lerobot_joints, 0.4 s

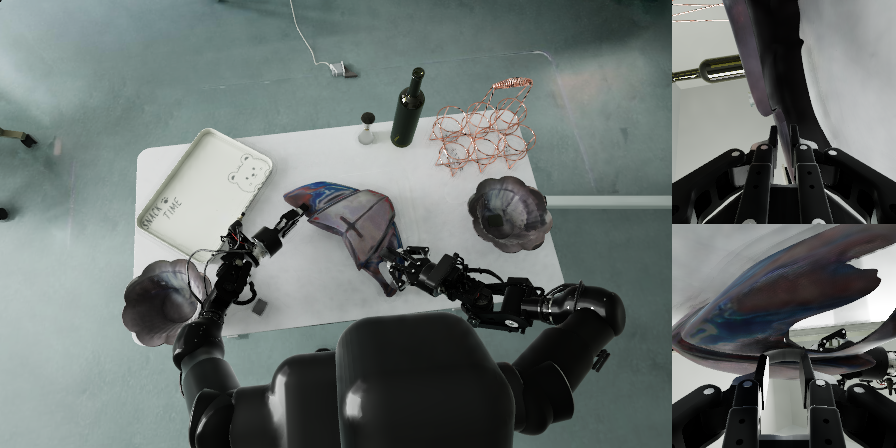R joints 39 -40 -9 97 -120 -24 -16, 327 -101 82, 60 68 -42, -72 69 8, 27. L joints -28 11 -45 -40 70 -26 -34, 477 120 76, 67 -71 -19, -3 23 -97, 14. Camera 74 49 1166, 31 -1 -95, -8 -100 -1
{"right_j1.pos": 39.0, "right_j2.pos": -39.6, "right_j3.pos": -9.3, "right_j4.pos": 97.2, "right_j5.pos": -120.2, "right_j6.pos": -23.7, "right_j7.pos": -15.5, "right_grip.pos": 30, "left_j1.pos": -27.8, "left_j2.pos": 10.7, "left_j3.pos": -45.4, "left_j4.pos": -39.7, "left_j5.pos": 70.1, "left_j6.pos": -25.7, "left_j7.pos": -34.0, "left_grip.pos": 16}

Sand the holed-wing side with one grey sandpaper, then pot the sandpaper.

{"right_j1.pos": 39.5, "right_j2.pos": -39.9, "right_j3.pos": -8.9, "right_j4.pos": 94.2, "right_j5.pos": -116.3, "right_j6.pos": -25.3, "right_j7.pos": -8.3, "right_grip.pos": 0, "left_j1.pos": -27.7, "left_j2.pos": 10.5, "left_j3.pos": -44.7, "left_j4.pos": -38.8, "left_j5.pos": 70.9, "left_j6.pos": -25.7, "left_j7.pos": -34.1, "left_grip.pos": 0}
